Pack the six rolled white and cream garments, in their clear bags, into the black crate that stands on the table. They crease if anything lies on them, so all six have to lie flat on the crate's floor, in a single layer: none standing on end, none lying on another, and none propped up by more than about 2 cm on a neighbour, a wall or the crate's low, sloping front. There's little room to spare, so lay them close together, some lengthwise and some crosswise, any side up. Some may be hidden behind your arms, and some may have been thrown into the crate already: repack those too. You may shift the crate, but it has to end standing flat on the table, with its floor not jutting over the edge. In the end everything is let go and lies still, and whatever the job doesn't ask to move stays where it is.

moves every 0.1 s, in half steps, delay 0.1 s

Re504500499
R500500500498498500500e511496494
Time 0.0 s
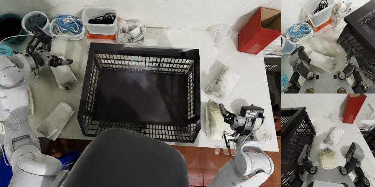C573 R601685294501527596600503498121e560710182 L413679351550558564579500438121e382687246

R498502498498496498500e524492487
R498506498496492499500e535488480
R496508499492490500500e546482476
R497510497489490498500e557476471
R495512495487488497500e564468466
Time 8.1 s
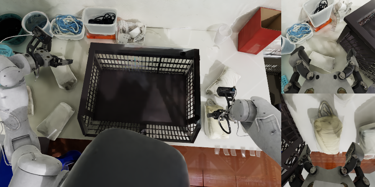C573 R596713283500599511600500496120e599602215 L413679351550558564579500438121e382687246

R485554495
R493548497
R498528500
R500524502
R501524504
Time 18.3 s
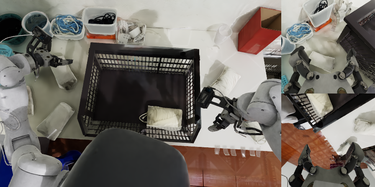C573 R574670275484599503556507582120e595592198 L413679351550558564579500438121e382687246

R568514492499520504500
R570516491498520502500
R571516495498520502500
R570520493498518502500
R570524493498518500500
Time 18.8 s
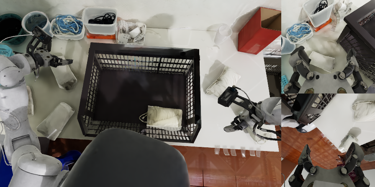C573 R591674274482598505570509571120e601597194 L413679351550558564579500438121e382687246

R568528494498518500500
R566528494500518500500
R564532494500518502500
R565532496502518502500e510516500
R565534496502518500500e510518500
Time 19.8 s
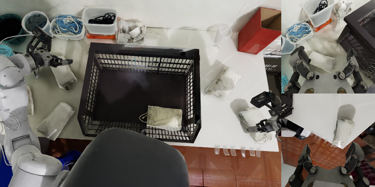C573 R625689272486598513588506547120e608608193 L413679351550558564579500438121e382687246

R534526495502510500500
R530524496502510500500
R535524499503510497500e511526496
R536526496502510498500
R518514498
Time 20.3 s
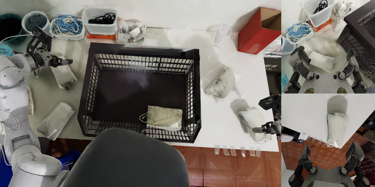C573 R635696271490598517593503538120e610613193 L413679351550558564579500438121e382687246

R515512501502504500500
R516512501504504499500
R518512498502506500500
R514510499
R512510499502504500500
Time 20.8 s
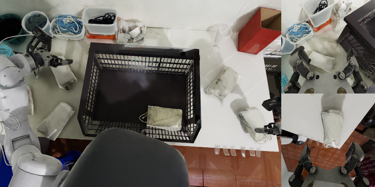C573 R640699271492598518594501534120e611616193 L413679351550558564579500438121e382687246

R510508500
R510508500502504500500
R510508500
R506506501
hold
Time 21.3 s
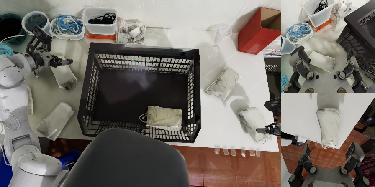C573 R643701271493598520595500531120e611617193 L413679351550558564579500438121e382687246

Re503508493
Re503508493
hold
hold
hold
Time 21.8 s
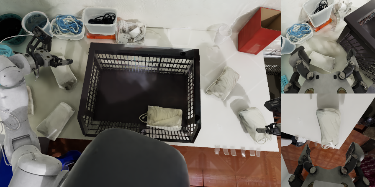C573 R643701271493598520595501531120e612618193 L413679351550558564579500438121e382687246

R498526502
R498554509500496500500
R499570504
R498570500
R498566498
R498562498
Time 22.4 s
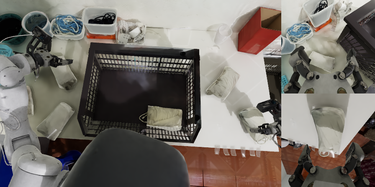C573 R643713273493598520594500533120e613621197 L413679351550558564579500438121e382687246

R500556498
R500552498
R500530498500500498460
R500510500500500498460
R497500503500500500460
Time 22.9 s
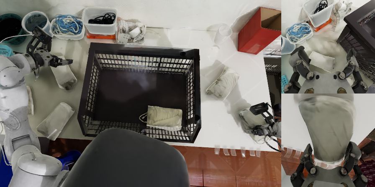C573 R643726272493598520594500533108e613625201 L413679351550558564579500438121e382687246

R498500502500500502460
R498500500500500502460
R498500500500500500460
R498478500
R498456500
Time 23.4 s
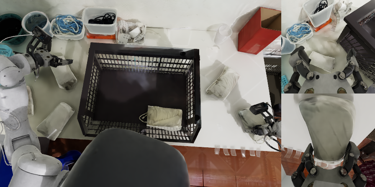C573 R643725272493598520594500533101e613625200 L413679351550558564579500438121e382687246

R500432502502498502460
R500420502502498502460
R501446506502500500460
R501478506502500500460
R500498500500500500460
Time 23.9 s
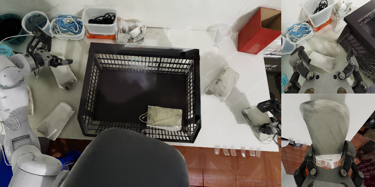C573 R643712272493598520594500533086e612621196 L413679351550558564579500438121e382687246

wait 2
R479482509500502500490
R457466517500504500490
R444454526502504500490
R446454526502504500490
R446454526502504502490
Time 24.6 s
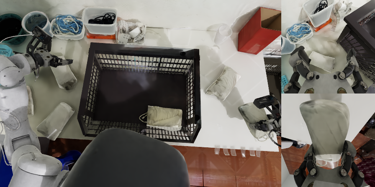C573 R636707275494598520595500530086e612618195 L413679351550558564579500438121e382687246

R446454526500504500490
R446452526502504500490
R444452526
R444454524502502500490
R444454524502504500490
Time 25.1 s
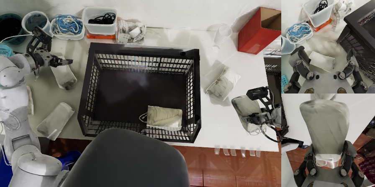C573 R621695281494598521597500526086e609612195 L413679351550558564579500438121e382687246

R444456524502504500490
R444456524502502498490
R443456522502502498490
R443456522502504500490
R443458522
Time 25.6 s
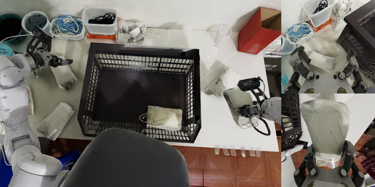C573 R607685286496598522598500521086e606605197 L413679351550558564579500438121e382687246

R441458523502502498490
R439460521502504498490
R439460521502504498490
R439462519
R439464519501502496490
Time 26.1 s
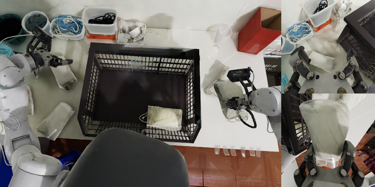C573 R594677291497597522599499517086e601599201 L413679351550558564579500438121e382687246

R437468520501504496490
R435468520501504496490
R435472520
R432476519499502496490
R432482519499504496490
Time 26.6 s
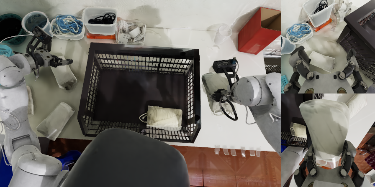C573 R577668296501597523599496513086e593592207 L413679351550558564579500438121e382687246

R430486519501504496490
R431490521501506496490
R429492521499504496490
R431498523499504496490
R431502523499504496490
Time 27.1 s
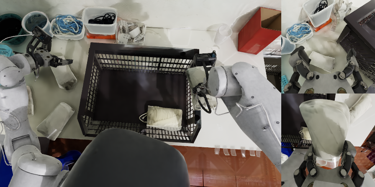C573 R560665300506597522599492507086e584587216 L413679351550558564579500438121e382687246

R431510523499504494490
R432514525499506494490e444492545
R436526524499506496490
R440532527501504496490
R448544525499504496490
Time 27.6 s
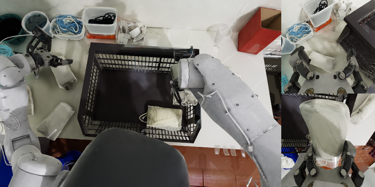C573 R544669306511597520599488502086e572586226 L413679351550558564579500438121e382687246

R452550525499504496490
R464560524500504498490
R470564523500504500490
R484568520
R488568521500504500490
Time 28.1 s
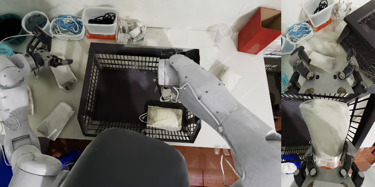C573 R535681311515597520599486498086e565591237 L413679351550558564579500438121e382687246

R500570520
R506572519500504500490
R520568518e501532524
R528564517501502504490e506530519
R534562517
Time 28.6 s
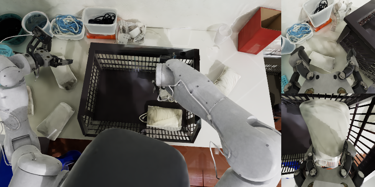C573 R536699316514597520599486495086e564601246 L413679351550558564579500438121e382687246

R536562515
R525562513
R515556511
R506546509
R503526505
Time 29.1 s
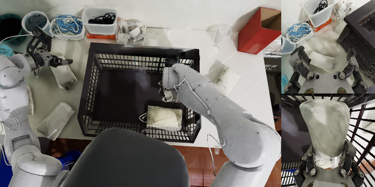C573 R542714319514597520599487494086e566609250 L413679351550558564579500438121e382687246

R503522503
R503522505
R503524503
R503518503
R503516505
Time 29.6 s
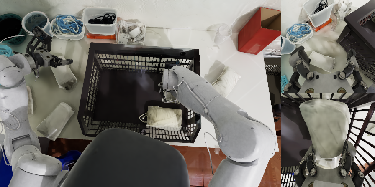C573 R543719320513597520599487494086e566613251 L413679351550558564579500438121e382687246

R503516505
R501516504
R502516502
R502514500
R500508500
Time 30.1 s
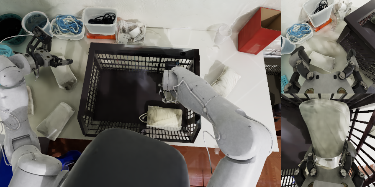C573 R543722321513597521599488494086e566615252 L413679351550558564579500438121e382687246

R500506500
R500506500
R502506498
R502506498
R502506498
R502506498
R502504498
R502504498
R502504498
R502504498
R502504498
R502504498
R502504498
R502504498
R502504498
R502502498500502500514
R502502498500502500513
R497480495500500500511
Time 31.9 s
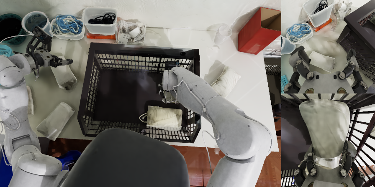C573 R543722321514597521599487494092e566614252 L413679351550558564579500438121e382687246

R492458491
R488422492
R486402491
R466410493504502499500
R450428494505504497500
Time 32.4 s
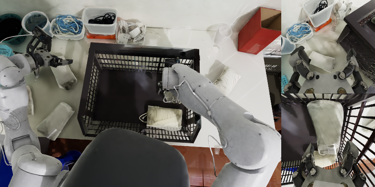C573 R542711318514597520599487494098e566607249 L413679351550558564579500438121e382687246

R446420495505508497522
R457398501505510495522
R489384515505514497514e458442466
R513382522506518499500e465444462
R545404527508518500500
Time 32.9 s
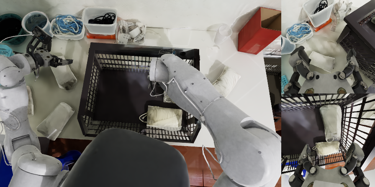C573 R533688317518596520598485484119e559596243 L413679351550558564579500438121e382687246

R554428523509516502500
R563450517505514503500
R563458517505512503500
R567468516505512505500e515488483
R566472514505512505500e515490485
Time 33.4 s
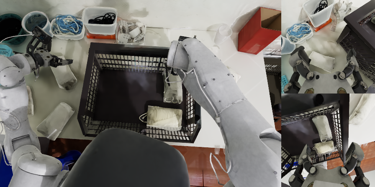C573 R547674321519596521595488472119e561591238 L413679351550558564579500438121e382687246

R571478516507514503500
R571486516505512505500
R570492514505510505500
R572496511505512505500
R570502512505512505500
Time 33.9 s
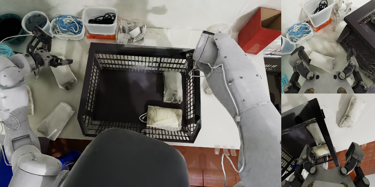C573 R564671325517596523592492463119e567591236 L413679351550558564579500438121e382687246

R570506514503510503500
R568512512503510503500
R568518510503510503500
R566526511503510503500
R564530511503510503500
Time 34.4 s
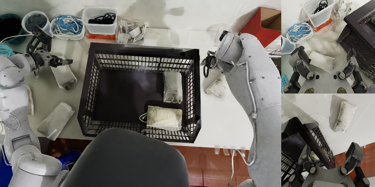C573 R581674327516596524589496455119e574596236 L413679351550558564579500438121e382687246

R559536510502508502500
R559538510502508502500
R555542509500508502500
R557544508500508502500
R555546509502508502500
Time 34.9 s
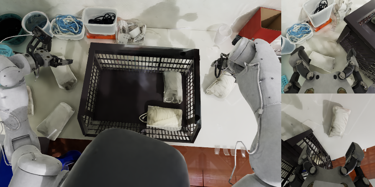C573 R595684329515596523586499449119e579603239 L413679351550558564579500438121e382687246

R555546509502508502500
R532526505
R528524504500504500500
R530524508500504500500
R532528505500506500500
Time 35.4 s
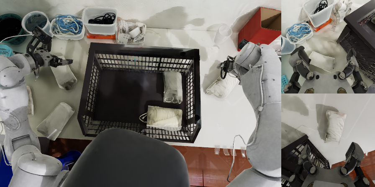C573 R605693331516596523584500445119e582611242 L413679351550558564579500438121e382687246

R519516502
R515512503
R517510504
R519512504502504500500
R515510503
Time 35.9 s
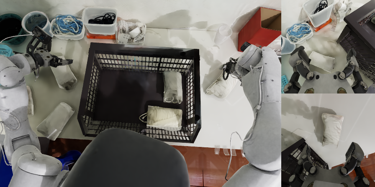C573 R610698331516596523583499443119e583615244 L413679351550558564579500438121e382687246

R513508503
R511506504
R513508503
R513508501500502502500
R508504500
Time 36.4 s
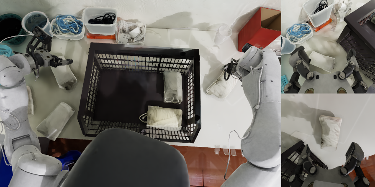C573 R612701332516596523582500443119e583618245 L413679351550558564579500438121e382687246

R504498501
R500496502
R500496502
R500496502
R500496502
R500496502
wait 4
R495524495500506500500
R491552488500510500500
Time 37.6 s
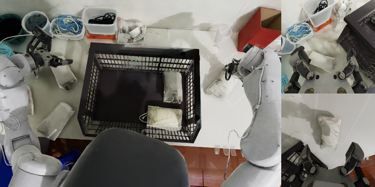C573 R613702332517596523581500441119e583620245 L413679351550558564579500438121e382687246

R489572486498506500500
R492574490
R497570495
R497566495
R500560498
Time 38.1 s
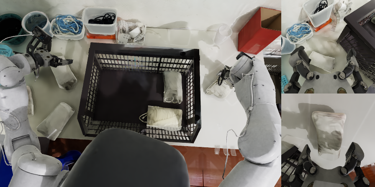C573 R612717330517596522579500438119e585625246 L413679351550558564579500438121e382687246

R498554498
R498534498500500500460
R498514500500500500460
R498502502500500500460
R498502500500500500460
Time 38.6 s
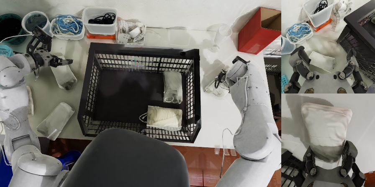C573 R612725330517596522578500438092e585630247 L413679351550558564579500438121e382687246

R498504498500500500460
R498504498500500500460
R498502498500500500460
R498480498
R498456498
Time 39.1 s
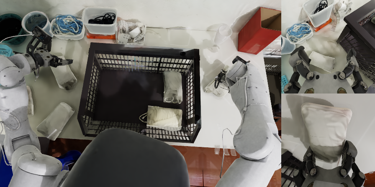C573 R612725330517596522578500438091e585630247 L413679351550558564579500438121e382687246

R502430502
R509416504
R509444504
R509476502
R505498497
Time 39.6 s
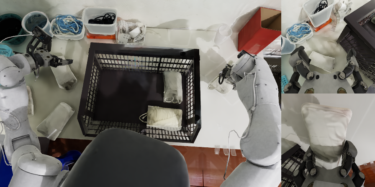C573 R611712330517596523579501438091e585622245 L413679351550558564579500438121e382687246

R506498499
R506496501
R506496501
R506496501
R504496501
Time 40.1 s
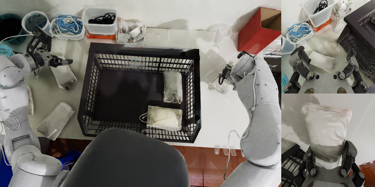C573 R611712330517596522579500438091e585622245 L413679351550558564579500438121e382687246

hold
hold
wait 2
R481464498498496502490
R464428495497494505490
R451400498499490504490
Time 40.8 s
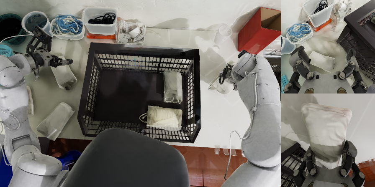C573 R610708329516596521579501439091e584619244 L413679351550558564579500438121e382687246

R446394495497490505490
R440396494497488505490
R440398494499488504490
R435408491499488504490
R433414492499488504490
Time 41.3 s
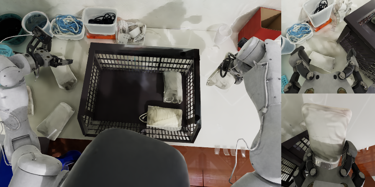C573 R596683327510598520584503446091e580605239 L413679351550558564579500438121e382687246

R431432492501488504490
R433446494500490502490
R431460492498490502490
R429466493500490502490
R427476491500490502490
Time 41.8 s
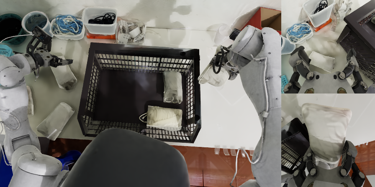C573 R581668325506598520588504453091e575596235 L413679351550558564579500438121e382687246

R425480492500490500490
R424488490500490500490
R422490490500490500490
R422496490500490500490
R422498490500490500490
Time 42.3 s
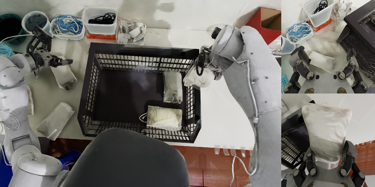C573 R563664323504598520591504459091e570591233 L413679351550558564579500438121e382687246

R424502490500490500490
R422504490500488500490
R422508490498488500490
R424510490498490500490
R424516490498490500490
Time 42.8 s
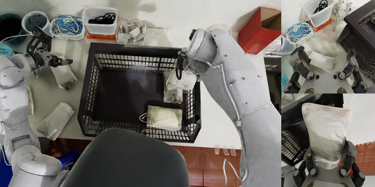C573 R546665320503598520594504467090e565589234 L413679351550558564579500438121e382687246

R424520488498488500490
R426524489498488500490
R428528489498490500490
R428532489498490502490
R428534489497490503490
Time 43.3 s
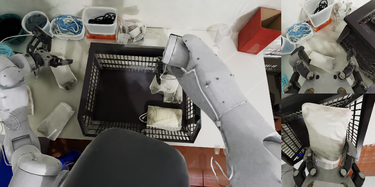C573 R528669318501598520597504474090e559589237 L413679351550558564579500438121e382687246

R430538490498490502490e461506517
R431540492500490502490e458506515
R440540494500490500490
R438542497500490502490
R434548500501490504490
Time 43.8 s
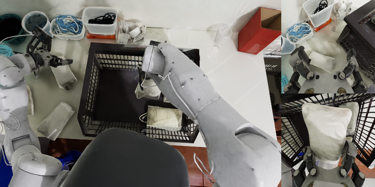C573 R513678317498598520598505482090e551591241 L413679351550558564579500438121e382687246

R436550499503490503490
R441552502503492503490
R444554504503492503490
R446556507503492503490
R447558509505492505490
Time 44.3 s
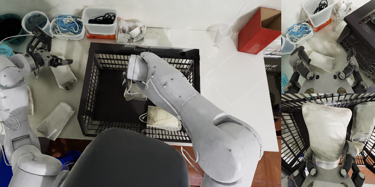C573 R499690319495597524599508489090e546598247 L413679351550558564579500438121e382687246

R452560512505494505490
R456564514503494505490
R465566516503496505490
R473570516503498503490
R482568512e500558527
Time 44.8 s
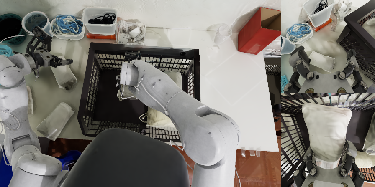C573 R490704324491595529599512493090e542608253 L413679351550558564579500438121e382687246

R487560507e503556524
R488548503
R490526500
R494524499
R494524501
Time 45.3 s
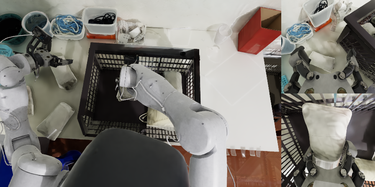C573 R488715326490595529599512493090e541618257 L413679351550558564579500438121e382687246

R494526499
R494522499e508528509
R494518501e510528508
R491518498
R491516498
